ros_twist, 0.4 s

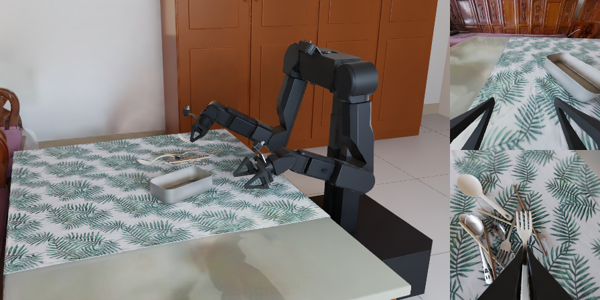R 452 -312 74, 48 -30 -83, -52 -85 1, 7. L 442 227 101, 94 -1 -34, 0 -100 2, 99. Camera 1042 1681 782, -33 -88 -34, -94 35 0

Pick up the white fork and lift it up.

right_twist: {linear: {x: -0.002, y: 0.000, z: -0.007}, angular: {x: 0.01, y: 0.02, z: 0.01}}
right_gripper: {position: 0.000}
left_twist: {linear: {x: 0.000, y: 0.000, z: 0.000}, angular: {x: 0.00, y: 0.00, z: 0.00}}
left_gripper: {position: 0.099}
